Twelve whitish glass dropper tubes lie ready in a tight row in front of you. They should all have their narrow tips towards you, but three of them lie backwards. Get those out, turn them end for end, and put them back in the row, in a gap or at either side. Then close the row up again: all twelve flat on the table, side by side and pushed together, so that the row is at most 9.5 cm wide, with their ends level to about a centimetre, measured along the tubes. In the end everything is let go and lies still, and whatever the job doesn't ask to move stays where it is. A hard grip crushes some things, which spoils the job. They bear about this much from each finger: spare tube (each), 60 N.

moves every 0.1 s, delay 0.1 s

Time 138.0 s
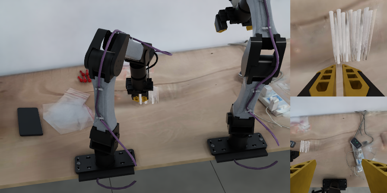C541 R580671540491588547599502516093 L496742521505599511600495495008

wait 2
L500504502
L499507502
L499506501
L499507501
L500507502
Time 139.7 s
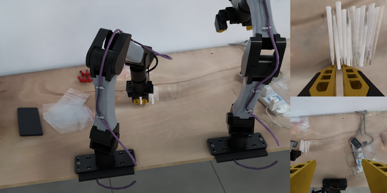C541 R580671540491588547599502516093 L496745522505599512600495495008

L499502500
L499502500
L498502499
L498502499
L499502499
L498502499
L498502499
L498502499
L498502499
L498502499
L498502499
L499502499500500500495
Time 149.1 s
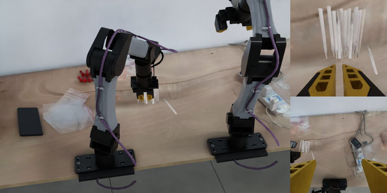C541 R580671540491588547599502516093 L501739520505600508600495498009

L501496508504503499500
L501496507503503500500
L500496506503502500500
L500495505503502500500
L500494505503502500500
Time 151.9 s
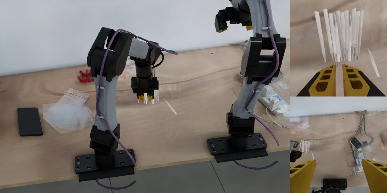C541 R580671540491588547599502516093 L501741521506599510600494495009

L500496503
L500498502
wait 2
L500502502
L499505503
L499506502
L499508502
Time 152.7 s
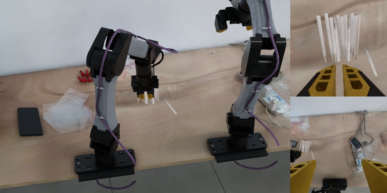C541 R580671540491588547599502516093 L502740522507599511600494495009

L500510501
L500511501
L499512499
L498512498
L498512497
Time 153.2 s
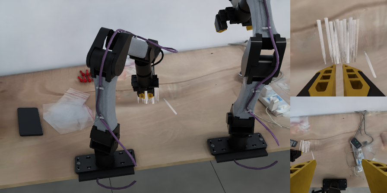C541 R580671540491588547599502516093 L502739523508599513600493495009

L498512496497500501500
L498513496497500501500
L498513496497500501500
L498513496497500501500
L498513495497500501500
L498513495497500501500
L498512494496500501500
L498512494496500501500
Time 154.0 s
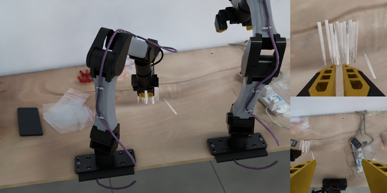C541 R580671540491588547599502516093 L502739524508599514600493495009

L498512494496500502500
L498512493496500502500
L498513493496500502500
L498512493496500501500
L498513493496500502500
L498512494496500502500
L498512493496500502500
L498512493496500501500
L498512493496500501500
L498513493496500502500
L498513493496500502500
L498513493496500502500
L498512493496500502500
L498512494496500501500
L498512494496500501500
L499511494497500501500
L499510494497500501500
L499510494497500501500
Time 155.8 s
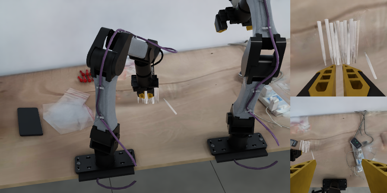C541 R580671540491588547599502516093 L502740524508599514600493495009

L499510495497500501500
L499510496497500501500
L499510496497500501500
L499510496497500501500
L499509496
L499509496
L499507496
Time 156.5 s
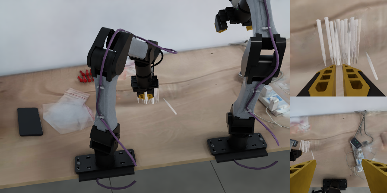C541 R580671540491588547599502516093 L502741524507599513600493495009

L499506496
L499506496
L499506496
L499506497
L499506497
L499505497
L500504497
L500504497
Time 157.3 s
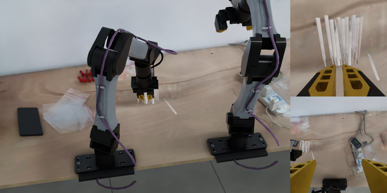C541 R580671540491588547599502516093 L501742523507599512600494495009

L500504497
L500504498
L500503498
L500503498
L500503498
L500502498
L500502498
L500502498
L500502498
L500502498
L500502498
L500502499
L500502499
hold
L501503499
L501504498
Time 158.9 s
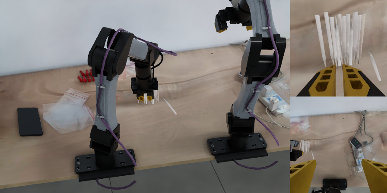C541 R580671540491588547599502516093 L501743523507599511600494495009

L501507499
L502508500
L502508501
L502507501
L502506500
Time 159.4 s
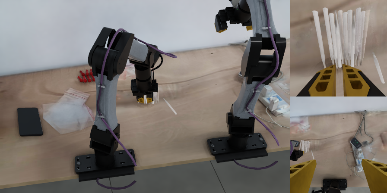C541 R580671540491588547599502516093 L501744522506599511600494495009

L502505499
L502504499
L501504499
L501504499
L501504499
L501504499
L501504499
L501504499
L501504498
L501504498
L501504498
L500504499499500500495
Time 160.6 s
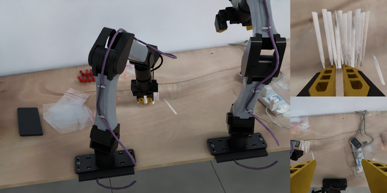C541 R580671540491588547599502516093 L501745523507599512600494495009

L500504499499499500495
L500504498499499500495
L500504497499500500495
L500504497499500501495
L499504498499500501506
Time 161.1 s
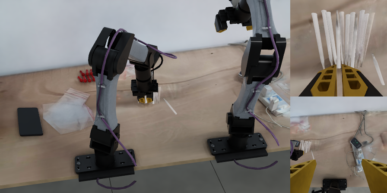C541 R580671540491588547599502516093 L501745523507599512600493495006

L499504498
L499504498
L499504498
L499504498
L499504498
L499504498
L499504498
L499489496
L499473494
L499463494
L500452496
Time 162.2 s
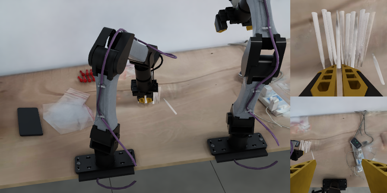C541 R580671540491588547599502516093 L501745523507599512600494495006

L501452499
L501456499503500499500
L500465497
L500471497
L511475495502495498500
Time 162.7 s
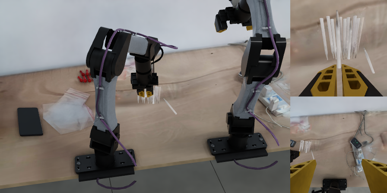C541 R580671540491588547599502516093 L501736522506599509600495495006

L522479493502491496500
L535481490502488495500
L542482488501487494500
L537483492501487495500
L537486493501486495500
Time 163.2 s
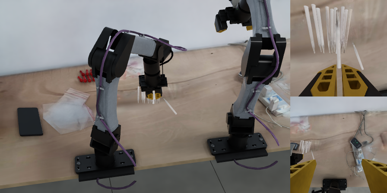C541 R580671540491588547599502516093 L511735517508599509600492502006

L539491491499485495500
L535492492499486496500
L539491492499486495500
L541490493500485495500
L537490494500487495500
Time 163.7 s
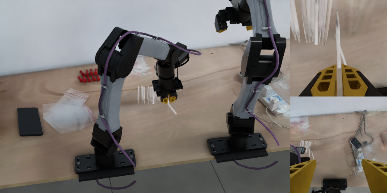C541 R580671540491588547599502516093 L524736512509599507598490515006

L536491494500486495500
L533492495499484495500
L526490499500487496500
L518497500500486496500
L510502503501486496500
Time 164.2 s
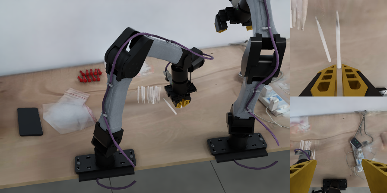C541 R580671540491588547599502516093 L535738509510599506595489528006

L507502503501488496500
L505506501501492497500
L503507500500495499500
L503507500
L503506500
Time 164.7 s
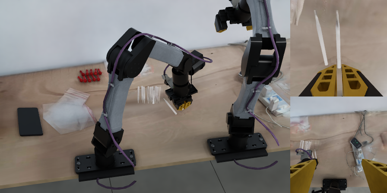C541 R580671540491588547599502516093 L537742509512599507591487538006

L503504500
L502505499
L502506499
L501506498
L501504498500499500514
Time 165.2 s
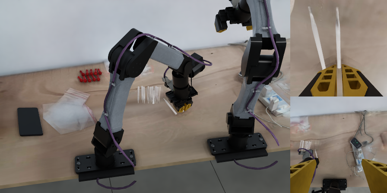C541 R580671540491588547599502516093 L537745510513599508591485539006

L500504498500499500509
L501503498500499500505
L500501498
L500501498
L500501497
L500501498
L500501498
L500501498
L500501497
L500486498
L500470497
L500455498
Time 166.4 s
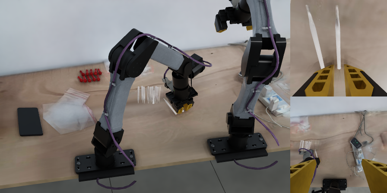C541 R580671540491588547599502516093 L538745510513599508591485539015

L502440499
L490445503502504500500
L476455504503508501500
L461468505503511502493
L452475510503512503493
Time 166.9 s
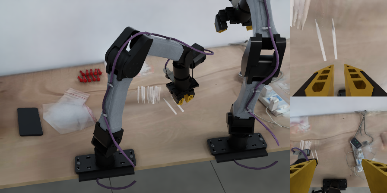C541 R580671540491588547599502516093 L536735512513599508592485535014

L454480508503512504500
L456480507503513503500
L457480507504514503500
L459480507504513503500
L461479507504515503500
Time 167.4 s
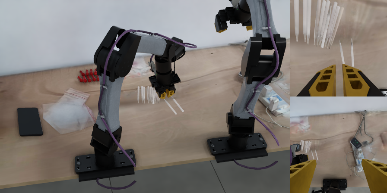C541 R580671540491588547599502516093 L519733517510599509596488526009

L464479506504517503500
L474481502503514503500
L485489498503514502500
L494498496503515502500
L497503497503516502500
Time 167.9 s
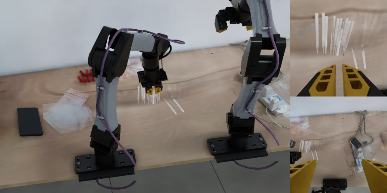C541 R580671540491588547599502516093 L509733520507599509599492512009

L501502503504515501500
L503499507505513500500
L503500507505509499500
L502503505503505500500
L502504504502503500500
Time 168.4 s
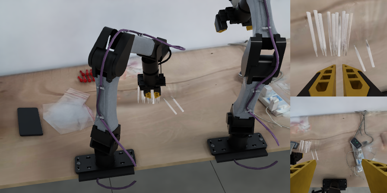C541 R580671540491588547599502516093 L508736520507599509600493498009

L502501505
L502501504
L502501505
L501500504
L501499503
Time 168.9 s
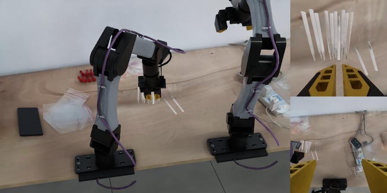C541 R580671540491588547599502516093 L508739521507599509600493497009

L501498502
L500496502
L500496502
L500495502
L500495502
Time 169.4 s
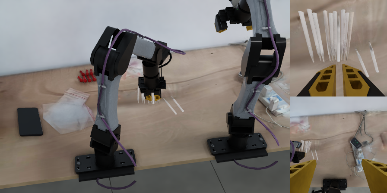C541 R580671540491588547599502516093 L508740521507599509600493496009

L500495502
L500495501
L500495502
L500495502
L500495501
L500495501
L500495501
L500495501
L500495502
L500495501
L500495501
L500495501
L500495501
L500495501
L500495502
L500495502
L500495502
L501495503
L501495503
L501495503
L501495503
L501498503
L501501503
L501501503
L500504502
L500506502
L500507501
L499507500
L498508499
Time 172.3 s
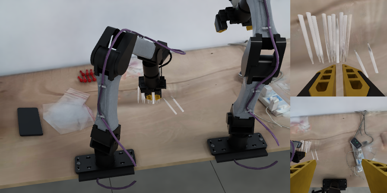C541 R580671540491588547599502516093 L509740522508599511600492495009

L498507498
L498507498
L498507498
L498507498
L498507498
L498507498
L498507498
L498506498
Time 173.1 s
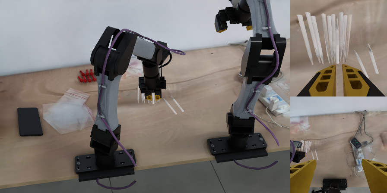C541 R580671540491588547599502516093 L509741522508599511600492495009

L499505499
L499504500
L499503500
L499503499
L499503499
L499504499
L499504499
L499504499
L499503499
L499503499
L499503499
L499503499
L499503499
L499503499
L499502499
L499502500
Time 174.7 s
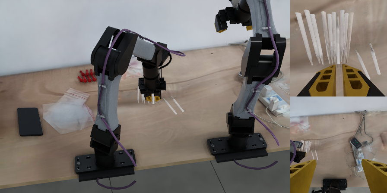C541 R580671540491588547599502516093 L509742522508599511600493495009

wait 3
L500502501
L500505502
L500507502
L499508502
L499506501
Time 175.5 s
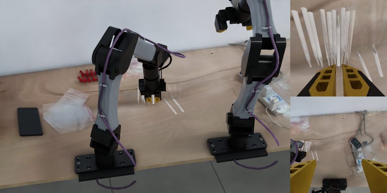C541 R580671540491588547599502516093 L509744522507599510600493495009

L499505501
L500505502
L500504502
L499503501
L499502500
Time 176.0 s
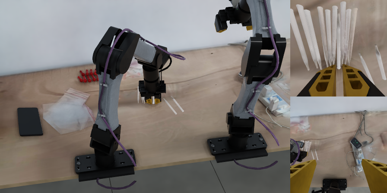C541 R580671540491588547599502516093 L509745522508599510600493495009

L499502500
L499502500
L499502500
L499502500
L499502500
L499502500
L499502500
L499502500
L499502500
L499502500
L499502500
L499502500
L499501499500500500495
L499501499500500500495
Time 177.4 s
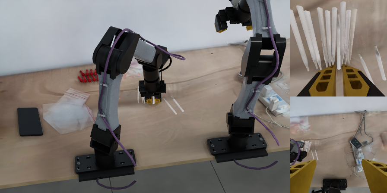C541 R580671540491588547599502516093 L509745522508599511600493495007

L498502498499500500495
L498502498499500500495
L498502498499500500495
L498502498499500500506
L498502498
L498502498
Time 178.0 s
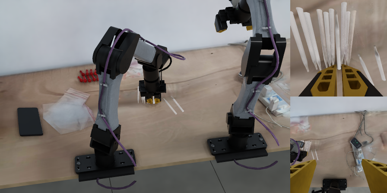C541 R580671540491588547599502516093 L509746522508599511600492495006

L498502498
L498502498
L498502498
L498502498
L498502498
L498486496
L498471494
L498460494
L499450496
L501449499
L501454500503499498500
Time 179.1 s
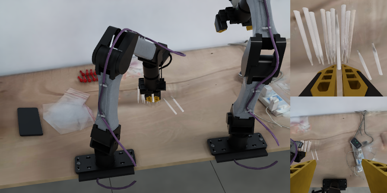C541 R580671540491588547599502516093 L509741522507599509600494495006

L500463497
L499469496
L513474495501494497500
L528478493501489495500
L541480492501486494500
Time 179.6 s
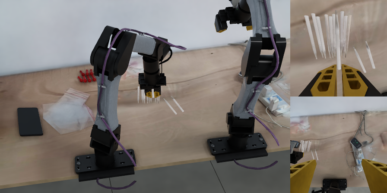C541 R580671540491588547599502516093 L509736521506599508600494497006

L549485488500486494500
L550490488499485495500
L534491492498488496500
L534491493499487496500
L538489493499486495500
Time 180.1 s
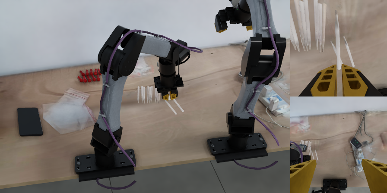C541 R580671540491588547599502516093 L525736517509599508599490508006

L547490491499486495500
L538490491499489496500
L535491491498487496500
L532492492498484496500
L529491494498486496500
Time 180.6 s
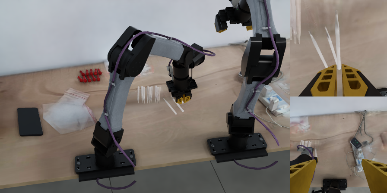C541 R580671540491588547599502516093 L538738514511599507597488521006

L521498493498486496500
L512502495498484496500
L508501498499486497500
L507505497499491497500
L506506496500495498500
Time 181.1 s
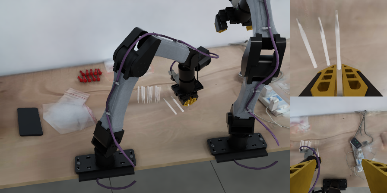C541 R580671540491588547599502516093 L542740514512599507593487535006

L505507496500497498500
L506502496
L506501497
L506501496
L505504495
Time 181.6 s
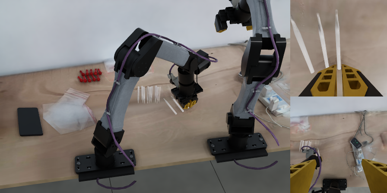C541 R580671540491588547599502516093 L543744514512599508591485538006

L504505495
L504505494
L504503494499499500514
L503501494498499500509
L503501494498499500505
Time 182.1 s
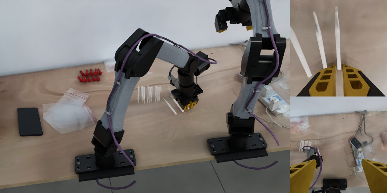C541 R580671540491588547599502516093 L543745514514599509591484538012

L501501493
L501501493
L501501492498499501500
L500501493498499502500
L500501492498499502500
L500501492498499502500
L501501493498499501500
L501486493496499503500
L500470492494499505500
L500458493490499510500
L500449492487499514500
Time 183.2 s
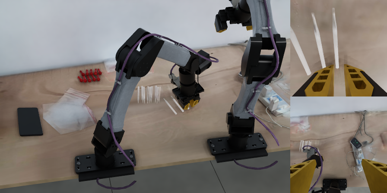C541 R580671540491588547599502516093 L544743515512599507591486538016

L491465491488507514500
L478484487490515513500
L474496482492537512540
L482495486495555509540
L488495489497569506540
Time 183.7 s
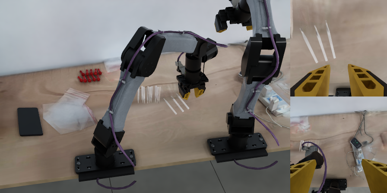C541 R580671540491588547599502516093 L545734516504600501596496527032

L491495490498576505534
L492494491498580504525
L493494492498582504509
L493494492498583504500
L493494492498583504500
